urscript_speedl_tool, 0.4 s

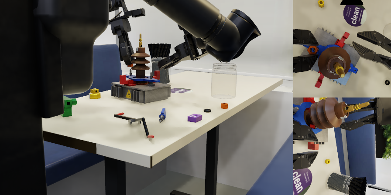R 69 168 1428, -58 46 67, 75 -2 66, 26. L -70 151 1443, 25 97 -8, -31 0 -95, 24. Camera 297, 0 21 98, 100 0 0

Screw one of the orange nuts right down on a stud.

speedl(in_tool([0.000, 0.000, 0.000, 0.00, 0.00, 0.00]), a=5) # right
rq_move(190) # right
speedl(in_tool([-0.003, -0.006, 0.018, 0.00, 0.00, 0.00]), a=5) # left
rq_move(229) # left
